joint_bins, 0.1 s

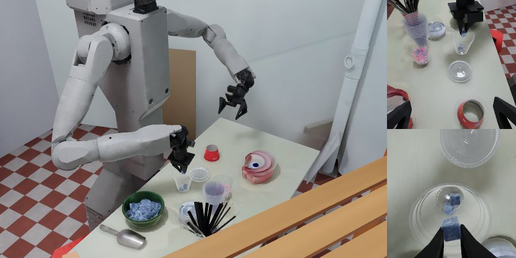R joints -10 -46 42 119 43 -39 85, 365 -143 110, -1 14 -99, 99 16 2, 17. L joints 8 69 -33 -115 35 8 53, 412 171 255, 0 -86 -51, -100 0 0, 90. Camera 1080 -1144 1175, -45 69 -56, 84 55 0

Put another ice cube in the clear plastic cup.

130 129 128 124 128 131 124 33 128 128 128 128 128 128 128 255
